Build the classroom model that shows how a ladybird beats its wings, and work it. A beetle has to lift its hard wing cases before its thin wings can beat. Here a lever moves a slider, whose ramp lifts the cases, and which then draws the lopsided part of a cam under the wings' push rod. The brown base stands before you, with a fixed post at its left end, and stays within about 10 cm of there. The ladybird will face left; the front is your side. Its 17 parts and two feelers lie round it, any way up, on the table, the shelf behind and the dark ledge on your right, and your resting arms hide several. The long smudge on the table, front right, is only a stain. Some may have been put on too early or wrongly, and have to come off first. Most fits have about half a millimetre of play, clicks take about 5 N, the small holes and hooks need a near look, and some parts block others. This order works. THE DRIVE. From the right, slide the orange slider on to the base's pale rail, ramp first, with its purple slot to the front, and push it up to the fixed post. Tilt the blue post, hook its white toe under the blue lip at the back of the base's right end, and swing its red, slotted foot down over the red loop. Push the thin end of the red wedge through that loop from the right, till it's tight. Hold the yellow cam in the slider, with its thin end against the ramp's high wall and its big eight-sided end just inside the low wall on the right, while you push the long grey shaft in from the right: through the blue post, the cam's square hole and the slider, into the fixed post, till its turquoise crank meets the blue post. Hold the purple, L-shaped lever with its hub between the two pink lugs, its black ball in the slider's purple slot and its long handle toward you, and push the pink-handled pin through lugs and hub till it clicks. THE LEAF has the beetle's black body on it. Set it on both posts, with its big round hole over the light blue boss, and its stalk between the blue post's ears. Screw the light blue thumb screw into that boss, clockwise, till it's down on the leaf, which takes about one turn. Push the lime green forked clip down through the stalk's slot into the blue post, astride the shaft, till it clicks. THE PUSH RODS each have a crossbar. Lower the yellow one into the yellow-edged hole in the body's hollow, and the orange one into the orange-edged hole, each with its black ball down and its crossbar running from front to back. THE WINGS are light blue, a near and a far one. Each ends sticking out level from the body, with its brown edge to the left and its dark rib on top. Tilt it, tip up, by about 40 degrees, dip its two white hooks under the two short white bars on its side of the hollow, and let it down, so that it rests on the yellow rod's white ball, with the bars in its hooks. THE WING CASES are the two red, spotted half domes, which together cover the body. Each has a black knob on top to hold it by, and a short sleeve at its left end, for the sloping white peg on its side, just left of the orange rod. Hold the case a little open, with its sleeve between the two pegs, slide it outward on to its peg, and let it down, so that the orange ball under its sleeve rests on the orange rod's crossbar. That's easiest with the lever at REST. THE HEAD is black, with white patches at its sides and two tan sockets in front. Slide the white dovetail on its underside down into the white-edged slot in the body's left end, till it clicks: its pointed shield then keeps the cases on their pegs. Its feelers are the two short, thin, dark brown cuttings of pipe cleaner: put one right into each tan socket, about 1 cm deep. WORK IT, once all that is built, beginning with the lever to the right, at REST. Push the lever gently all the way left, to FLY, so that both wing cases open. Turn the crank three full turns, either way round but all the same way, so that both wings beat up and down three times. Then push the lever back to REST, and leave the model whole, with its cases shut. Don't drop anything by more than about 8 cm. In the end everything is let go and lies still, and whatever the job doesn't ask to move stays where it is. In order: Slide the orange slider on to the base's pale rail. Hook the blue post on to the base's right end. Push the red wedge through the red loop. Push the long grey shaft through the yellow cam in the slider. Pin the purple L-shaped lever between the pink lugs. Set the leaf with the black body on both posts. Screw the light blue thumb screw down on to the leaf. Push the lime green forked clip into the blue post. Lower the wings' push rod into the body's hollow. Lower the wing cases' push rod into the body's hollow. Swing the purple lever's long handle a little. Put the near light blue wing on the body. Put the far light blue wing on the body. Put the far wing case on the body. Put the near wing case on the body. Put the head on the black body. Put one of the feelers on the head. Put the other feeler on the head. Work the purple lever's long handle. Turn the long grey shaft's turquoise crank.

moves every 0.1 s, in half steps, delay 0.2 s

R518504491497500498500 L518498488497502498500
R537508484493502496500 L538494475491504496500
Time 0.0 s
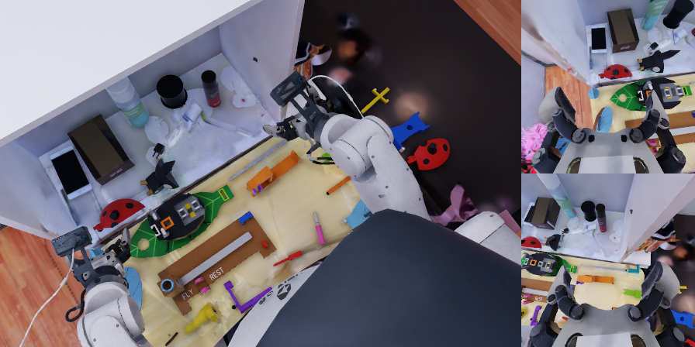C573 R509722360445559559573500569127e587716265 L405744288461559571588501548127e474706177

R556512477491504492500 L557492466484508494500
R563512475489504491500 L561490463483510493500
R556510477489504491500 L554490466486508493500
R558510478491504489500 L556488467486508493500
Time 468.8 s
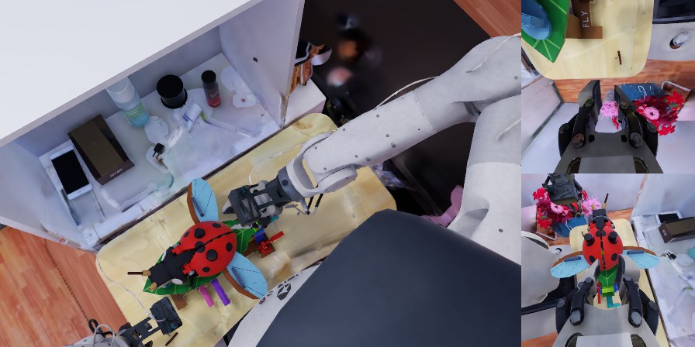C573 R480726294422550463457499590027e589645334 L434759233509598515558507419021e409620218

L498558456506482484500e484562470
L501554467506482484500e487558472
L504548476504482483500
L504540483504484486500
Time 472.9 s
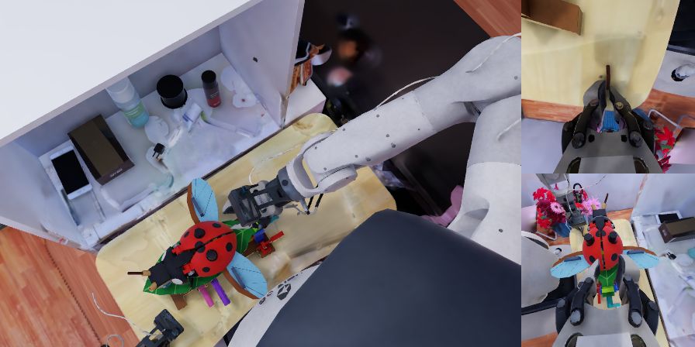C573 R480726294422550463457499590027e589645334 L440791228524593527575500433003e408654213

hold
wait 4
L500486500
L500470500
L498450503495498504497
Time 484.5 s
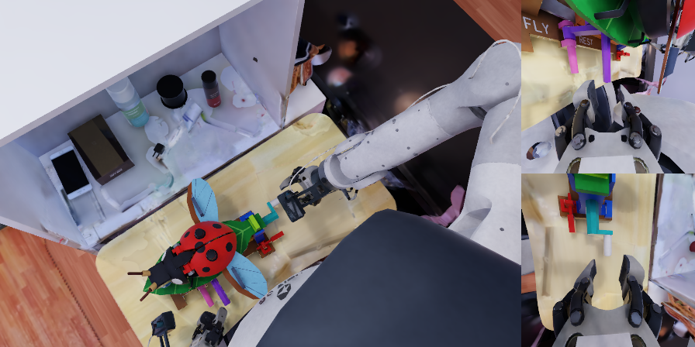C573 R515765320446584492448474581042e594648333 L474765250532555577553422534037e409666195

hold
R489516498 L504510512
R482528498 L509518523
R488524497 L508512520
R491520496 L507512514
R489520498 L506512513
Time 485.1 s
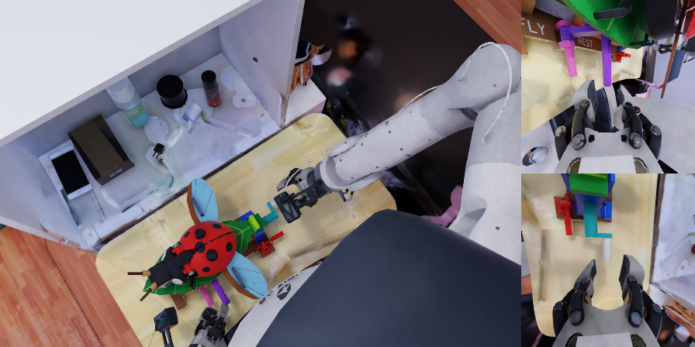C573 R513768320445583492448474581042e590650334 L475767253532555577553422534037e410668197

R489520498 L506512516
R491516499 L504510512
R494512498 L503508509
R494512498 L503508509502498501500
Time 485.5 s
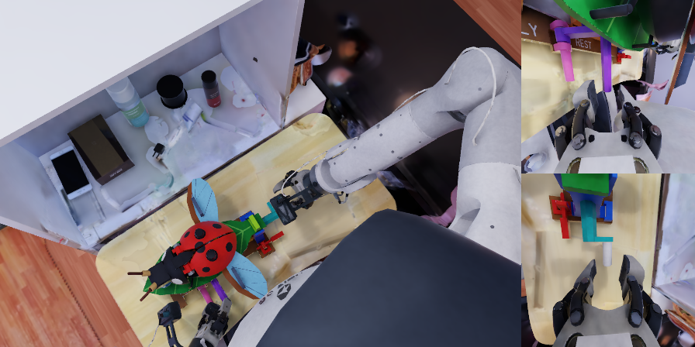C573 R511772319446583492448474581042e587653335 L476769256532555577552422534037e412670199

R494514498 L503508509
R493514500 L504508508
R496508499 L501506506
R498504499501500498495 L499502504499500502495
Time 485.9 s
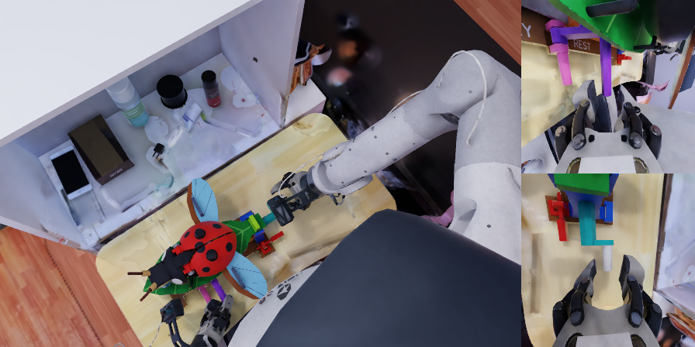C573 R509774319446583492448474581042e585654335 L477771257531554578552422534037e413672200

R500500500501500498495 L499502502499500502495
R501500498500500500490 L501500503500500500490
R501500498500500500490 L499498502500500500490
R501500498500500500490 L499500502500500500490
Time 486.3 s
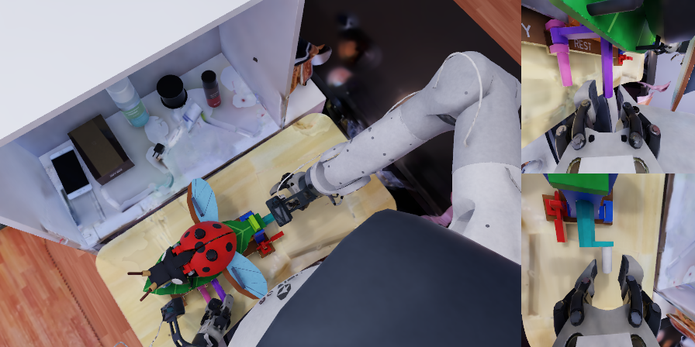C573 R509775319446584492448474581037e584655335 L477771258531555577553422534032e413672200

R501500498500500500490 L499500502500500500490
R501500498500500500490 L500500500500500500490
R500500500500500500490 L500500500500500500490
R502500501500500500490 L500500500500500500492
